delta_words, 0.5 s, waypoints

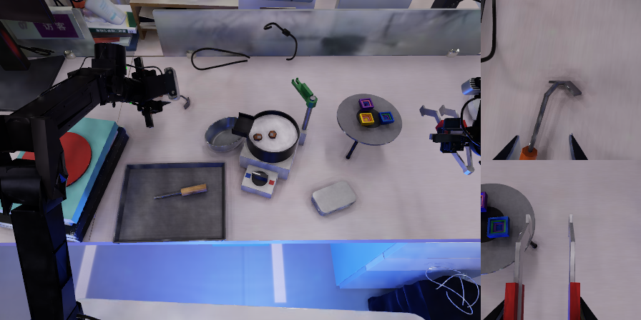R 407 513 368, 0 73 68, 100 -1 1, 44. L -195 656 583, 47 71 52, 17 50 -85, 33. Camera 722, 0 86 51, 100 0 0

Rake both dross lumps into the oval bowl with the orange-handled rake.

R right 0 close 2 L left 50 down 21 away 27 tipaway 11 cw 9 tipleft 14 open 1
